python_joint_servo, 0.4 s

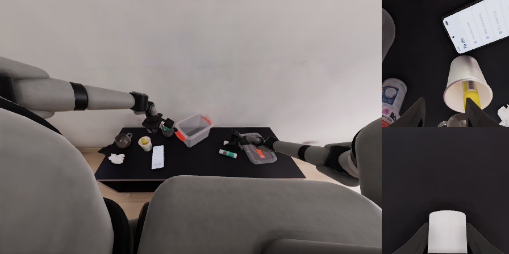R joints -31 45 -57 -63 21 -25 -41, 504 -176 20, 25 75 -62, 97 -22 13, 27. L joints -77 58 -90 -99 -3 22 -57, 467 278 173, 6 12 -99, -98 21 -3, 31. Torso joints 280. Base. Camera 61 60 623, 70 2 -72, 4 -100 0
right.servo_j([-0.543, 0.783, -0.998, -1.099, 0.369, -0.439, -0.709])
right.gripper.move(0.027)
left.servo_j([-1.337, 1.016, -1.569, -1.720, -0.059, 0.377, -0.995])
left.gripper.move(0.031)
torso.move(0.280)
base.move(0.000, 0.000, 0.000)

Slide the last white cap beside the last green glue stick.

right.servo_j([-0.536, 0.777, -0.995, -1.095, 0.361, -0.443, -0.707])
right.gripper.move(0.046)
left.servo_j([-1.353, 0.983, -1.531, -1.768, 0.011, 0.419, -1.008])
left.gripper.move(0.036)
